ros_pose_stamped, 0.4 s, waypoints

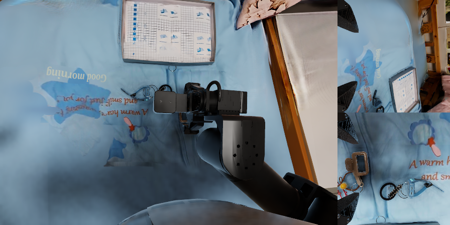R 308 -65 99, 21 13 -97, 97 -9 20, 92. L 268 431 280, 75 -35 -57, -40 -92 4, 92. Camera 157 41 680, 24 -9 -97, -7 -99 8
right_pose: {position: {x: 0.3078, y: -0.0650, z: 0.0989}, orientation: {x: 0.728, y: 0.674, z: 0.123, w: 0.026}}
right_gripper: {position: 0.0924}
left_pose: {position: {x: 0.2680, y: 0.4309, z: 0.2802}, orientation: {x: 0.868, y: -0.171, z: 0.452, w: 0.113}}
left_gripper: {position: 0.0924}

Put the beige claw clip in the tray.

right_pose: {position: {x: 0.3069, y: -0.0646, z: 0.0982}, orientation: {x: 0.726, y: 0.676, z: 0.120, w: 0.028}}
right_gripper: {position: 0.0902}
